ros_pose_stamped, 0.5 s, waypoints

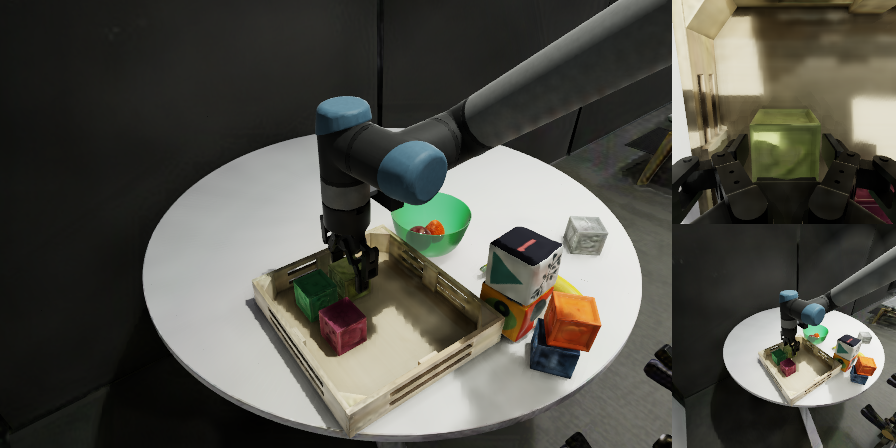R 680 190 45, 0 0 -100, -100 5 0, 66. Camera 208 521 555, 69 -45 -57, -57 -82 -5
pose: {position: {x: 0.6802, y: 0.1900, z: 0.0454}, orientation: {x: 0.691, y: -0.723, z: 0.000, w: 0.002}}
gripper: {position: 0.0659}

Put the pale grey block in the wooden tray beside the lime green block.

pose: {position: {x: 0.6678, y: 0.1580, z: 0.1092}, orientation: {x: 0.690, y: -0.724, z: 0.000, w: 0.002}}
gripper: {position: 0.0663}
